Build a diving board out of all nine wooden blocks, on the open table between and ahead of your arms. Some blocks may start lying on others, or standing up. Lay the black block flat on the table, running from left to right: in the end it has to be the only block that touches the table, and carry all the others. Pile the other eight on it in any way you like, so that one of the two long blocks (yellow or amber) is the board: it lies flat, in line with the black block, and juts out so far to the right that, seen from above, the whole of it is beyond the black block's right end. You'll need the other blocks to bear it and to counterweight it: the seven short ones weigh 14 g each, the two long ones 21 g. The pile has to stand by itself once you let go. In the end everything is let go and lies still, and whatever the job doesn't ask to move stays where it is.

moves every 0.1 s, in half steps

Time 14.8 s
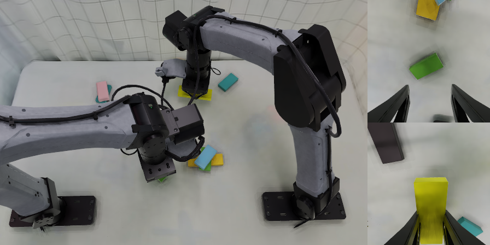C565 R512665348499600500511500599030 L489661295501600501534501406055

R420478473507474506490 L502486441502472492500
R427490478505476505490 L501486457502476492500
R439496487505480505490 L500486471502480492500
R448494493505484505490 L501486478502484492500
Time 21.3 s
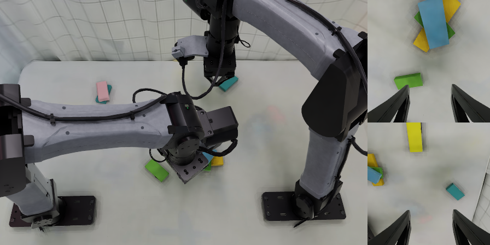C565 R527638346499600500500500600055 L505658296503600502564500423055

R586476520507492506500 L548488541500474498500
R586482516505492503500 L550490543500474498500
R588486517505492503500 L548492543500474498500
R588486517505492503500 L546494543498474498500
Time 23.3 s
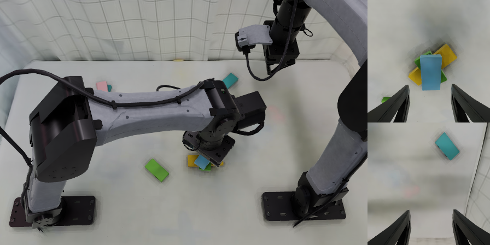C565 R560640356499600500498500600055 L519663305502600502580500440055

R507500495 L500512502
R507500495 L500512502
R507500495 L500512502
R507500495 L500512502
R507500495 L500512502
R503498495 L500510502
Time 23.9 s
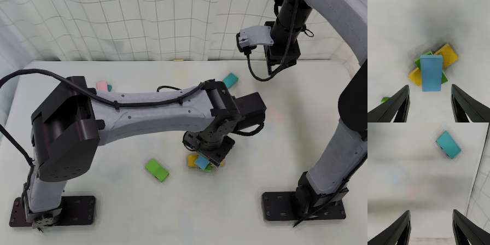C565 R561640356499600499497501600055 L519664305501600502580501440055

R501496496 L500504502
R498494498
R498492500
R498492500
R498496500 L502512500
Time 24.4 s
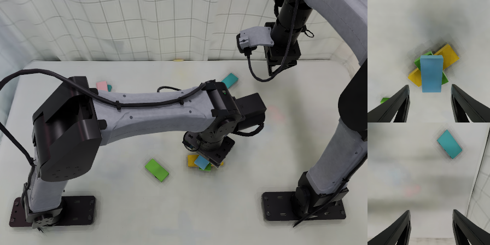C565 R561641356500600499497501600055 L519665305501600502580500440055

R500498500 L504520499
R500500500 L500526498
L497526495
R498496498 L497524495
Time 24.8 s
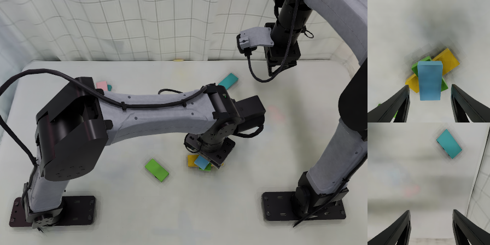C565 R562641356500600499497501600055 L520668306502600502580500440055

R498496498 L499520496
R498494498 L497516495
R498494498 L497516495
R498494498 L497518495
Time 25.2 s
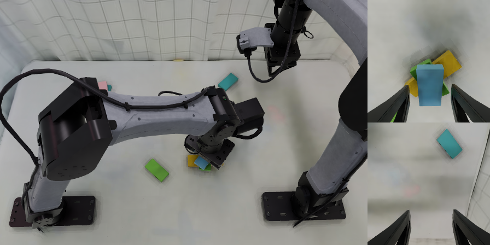C565 R562642356500600499497501600055 L520670306502600502580500441055

R498494498 L497514495
R498492498 L497510495
R498492500 L497506495
R498492500 L499504496
R498492500 L499504496
R498492500 L499504496
R498492500 L499504496
R498492500 L499504496
R498492500 L499504496
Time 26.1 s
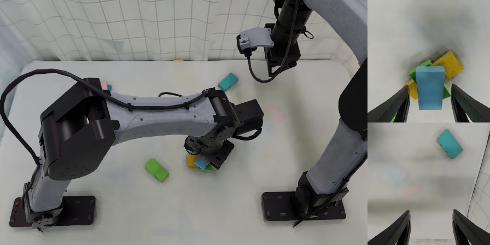C565 R562642356499600499497501600055 L520671306501600502580500441055

R498492500 L499502496
R498492500
R498494500
hold
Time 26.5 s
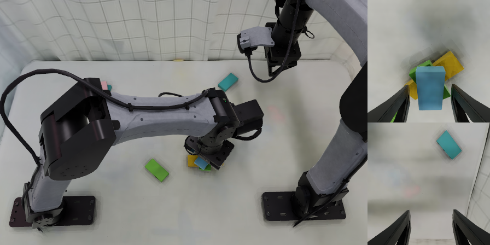C565 R562641356498600500497500600055 L520671305501600502580500441055

hold
hold
hold
hold
hold
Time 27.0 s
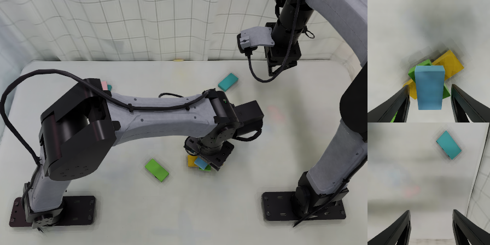C565 R562641356498600500497500600055 L520672305501600502580500440055

L500500500500502500460
L500500500500502500460
L500500500500502500467
L500500500500502500471
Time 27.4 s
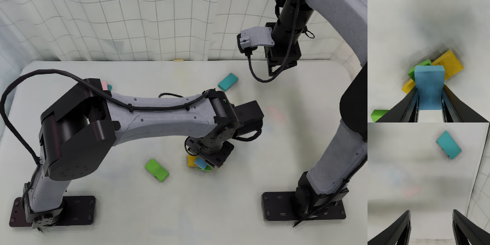C565 R562641356498600500497500600055 L520672305501600502580500440030

L500500500500502500471
L500500500500502500471
L507472504503500497490
L515444505504500491490
L504428517504506491490
L499414533504512489490
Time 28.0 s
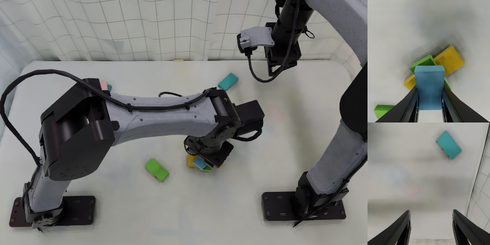C565 R562641356498600500497500600055 L518670304498600501579502439030

L476418546504522489490
L461422557504530489490
L457432566507536487490
L456448564509540488490
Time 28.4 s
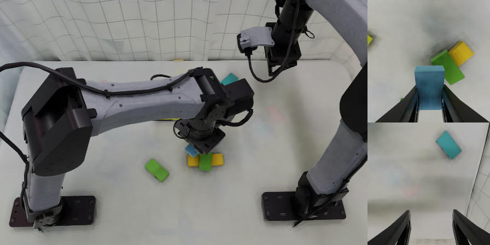C565 R562641356498600500497500600055 L513663311500600500571500430030

L453462559508544490490
L451466559508544491490
L450464561510544492490
L450464561510544492490
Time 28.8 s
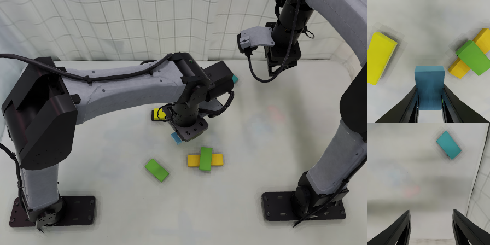C565 R562641356498600500497500600055 L505663318501600500558500419030

R490492492504488501500 L448464560509546494490
R475482484508478502500 L448466560509546494490
R457490470506466501500 L446468560509546494490
R440504463502456498500 L447468558509546494490
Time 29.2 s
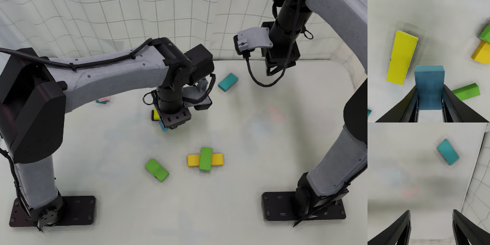C565 R557638354497600504487495599055 L496662327501600499539499408030

R434520453498452498500 L447470558511546494490
R435526451497450497500 L446470560511546494490
R438524446498450498500 L445486558507546497490
R440522446498448498500 L443502557504544501490
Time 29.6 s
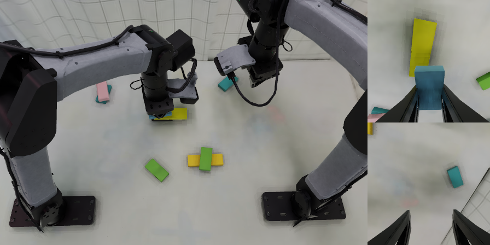C565 R546642347496600504462495592055 L488662335502600499520499402030

R443522441498448498500 L448510552504542501490
R445524441498448498500 L453516547504538501490
R450526438499448496500 L466526534503526503490
R452526437499448496500 L479532520502518502490
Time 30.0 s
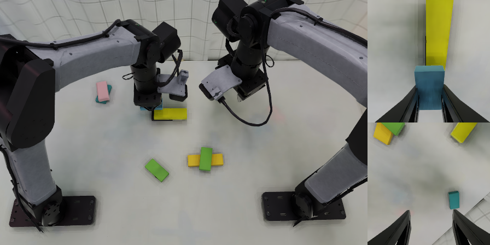C565 R537645338496600503438495578055 L482665341502600500504500400030

R457528434499448496500 L487520512502510502490
R461528434498448498500 L488508510
R465530433499448496500 L490498510
R468530432499448496500 L490498510
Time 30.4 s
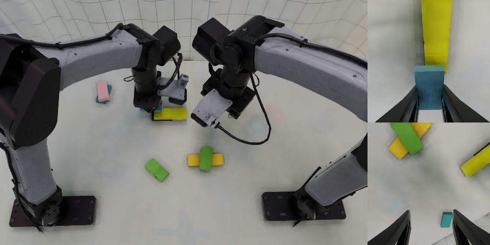C565 R529649328495600502419495559055 L482668341502600500500500400031

R472534429499448496500 L490498510
R476534429499450496500 L489496512
R481538428501450496500 L489496512
R483540429501450496500 L489496512
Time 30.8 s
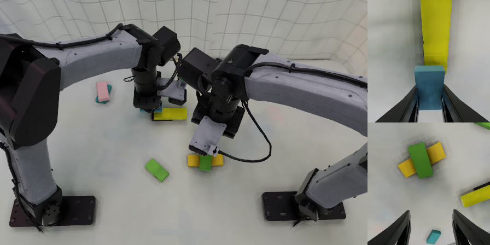C565 R524654317494600502407494535055 L482668341502600499500499400031

R494528452499464496500 L489496512
R498530461499468496500 L489496512
R495532464501470496500 L492496510
R497536456499470496500 L495496505
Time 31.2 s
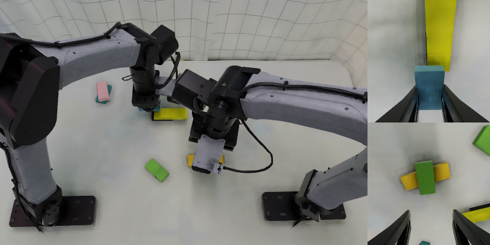C565 R522659310494600501402494519055 L481668342501600500501500400031

R502526470499478496500 L499496504
R506526483499488494500 L502496500
R504526489497494493500 L504496499
R504530489498496491500 L507496497
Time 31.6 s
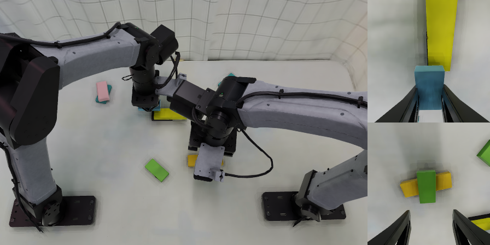C565 R521662308494600501401494513055 L481668342501600500500500400031

R506532489496496491500 L507496495
R508536490496496489500 L509496496
R510538490494498489500 L507496495
R510538490494498489500 L509496496
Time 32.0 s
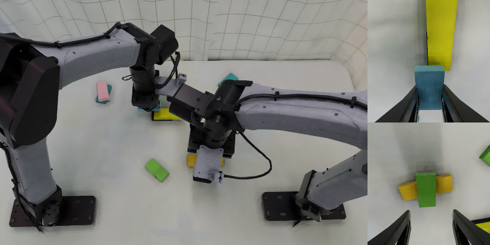C565 R521664308495600501401494513055 L481668342501600500500500400031

R510536490494498489500 L509496496
R510532490496498489500 L509496496
R508526490496498491500 L509496496
R508522490496498491500 L509496496
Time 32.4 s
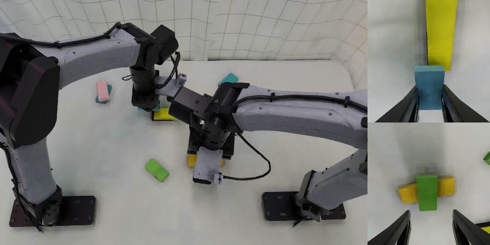C565 R521666307495600501401495512055 L481668342501600500500500400031

R510520492496498491500 L509496496
R510520492496498491500 L507496497
R510520492496498491500 L504496499
R510520492496498491500 L502496500
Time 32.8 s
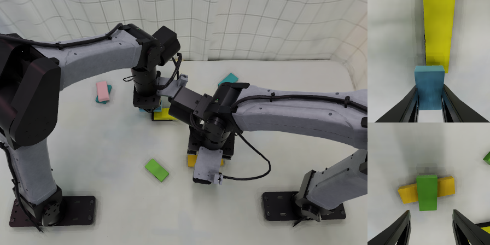C565 R521666307496600500401496512055 L482668342501600500501500400031

R510520492496498491500 L502496500
R508516491497500493500 L502496500
R505510495 L502496500
R502504498 L500496502
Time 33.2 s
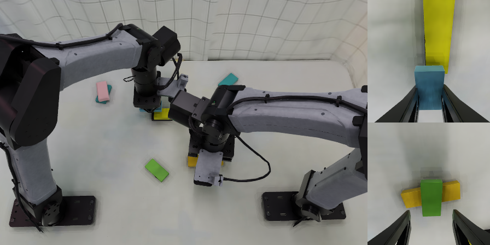C565 R522668306498600499401498512055 L482668342501600500501500400031

L500496502
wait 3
R498514498501500496500 L509500496500498498490
R498524498 L517502489
R498526498 L519502486
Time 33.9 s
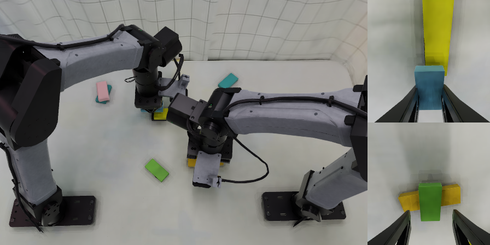C565 R522670306499600499401499511055 L483668341502600501501501400031

R502522500 L515508487
R502518502 L510512490
R502518502 L506518491
R502514502 L502518490
